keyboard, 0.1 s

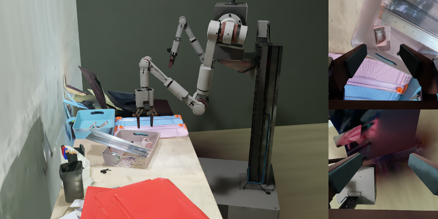R 45 630 2604, -24 97 4, 18 0 98, 78. L -97 742 1793, 0 100 0, -95 0 -32, 60. Base. Camera 857, 0 34 94, 100 0 0

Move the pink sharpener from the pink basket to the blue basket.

L> d4 f7 s1 z2
